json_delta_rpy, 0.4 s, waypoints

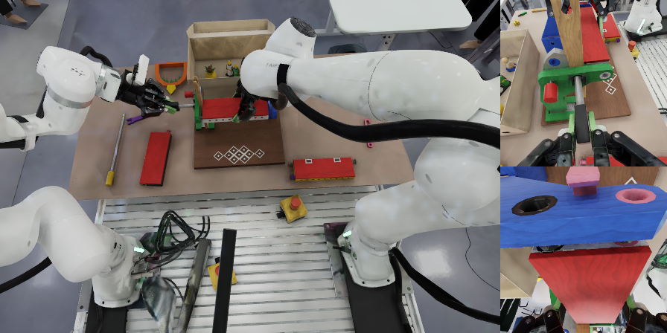R 370 -5 176, 1 49 -87, -100 0 -2, 73. L 394 195 177, -2 -77 -64, -100 2 0, 17. Camera -193 -21 939, 43 -2 -90, -7 -100 -1

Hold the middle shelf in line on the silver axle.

{"right": {"position": {"x": -0.3, "y": -0.9, "z": 0.7}, "rotation": {"roll": -0.1, "pitch": 0.0, "yaw": 0.0}, "grip": 1.00}, "left": {"position": {"x": 0.2, "y": -0.7, "z": 0.2}, "rotation": {"roll": -0.1, "pitch": 0.0, "yaw": 0.0}, "grip": 0.00}}
